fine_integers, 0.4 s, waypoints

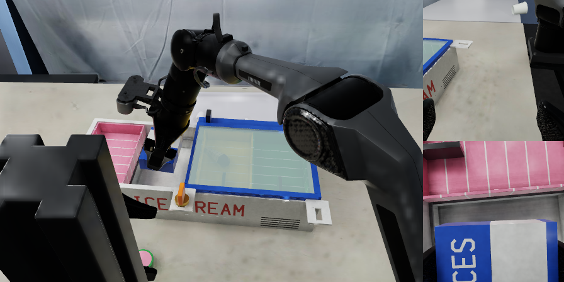R 364 65 114, 7 34 -94, 99 -12 3, 88. L 131 49 153, 14 -95 -27, -99 -13 -4, 88. Camera -157 -48 592, 75 2 -66, 3 -100 0
36385,6457,11377,-21659,-19273,-4122,8772,13107,4872,15294,15011,-13619,11856,8764

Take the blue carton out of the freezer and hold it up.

28407,-4425,18010,-26274,-13215,-5009,4637,13129,4873,15302,15010,-13622,11859,8812
